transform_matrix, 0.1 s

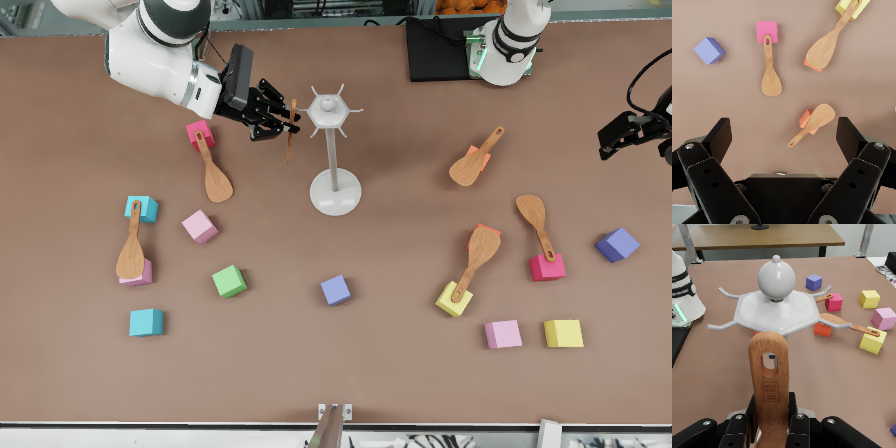R 381 -66 343, 3 81 -59, 100 -4 0, 27. L 546 497 493, 0 3 -100, 1 -100 -3, 88. Camera 849 48 1079, -31 -3 -95, 0 100 -3
right matrix: 0.027 0.999 0.031 0.381 0.590 -0.041 0.806 -0.066 0.807 -0.003 -0.591 0.343; gripper: 0.027
left matrix: 1.000 0.014 0.005 0.546 0.014 -0.999 0.030 0.497 0.005 -0.030 -1.000 0.493; gripper: 0.088

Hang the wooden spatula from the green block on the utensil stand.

right matrix: 0.030 0.999 0.020 0.381 0.583 -0.034 0.812 -0.057 0.812 -0.012 -0.584 0.339; gripper: 0.000
